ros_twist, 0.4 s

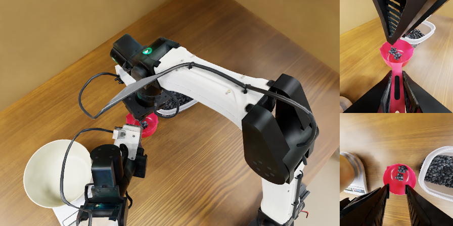R 416 -189 120, 17 17 -97, -6 -98 -18, 28. L 374 -128 84, 48 -67 -56, -81 -58 0, 19. Camera 145 -44 745, 32 -29 -90, -68 -74 0

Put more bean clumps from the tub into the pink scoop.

right_twist: {linear: {x: -0.005, y: -0.181, z: -0.016}, angular: {x: -0.23, y: 0.03, z: -0.26}}
right_gripper: {position: 0.028}
left_twist: {linear: {x: 0.000, y: 0.000, z: 0.000}, angular: {x: 0.00, y: 0.00, z: 0.00}}
left_gripper: {position: 0.000}
